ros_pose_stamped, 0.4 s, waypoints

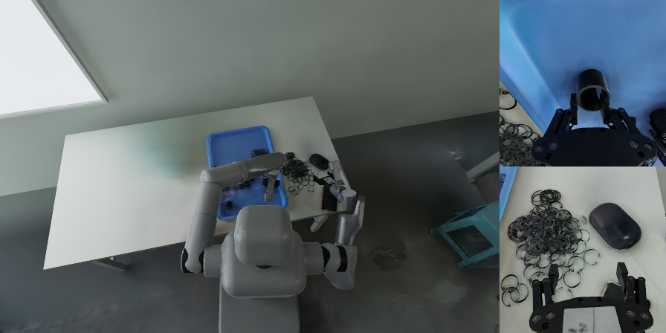R 459 -333 111, 78 21 -59, 25 -97 -1, 70. L 436 -70 32, 0 0 -100, 16 99 0, 26. Camera -148 35 1336, 48 0 -88, -1 -100 -1
right_pose: {position: {x: 0.4592, y: -0.3334, z: 0.1112}, orientation: {x: -0.885, y: -0.111, z: -0.449, w: 0.062}}
right_gripper: {position: 0.0698}
left_pose: {position: {x: 0.4364, y: -0.0700, z: 0.0322}, orientation: {x: 0.081, y: 0.997, z: 0.001, w: 0.001}}
left_gripper: {position: 0.0263}

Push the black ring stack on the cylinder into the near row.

left_pose: {position: {x: 0.4171, y: -0.0782, z: 0.0330}, orientation: {x: 0.235, y: 0.972, z: 0.003, w: 0.000}}
left_gripper: {position: 0.0255}
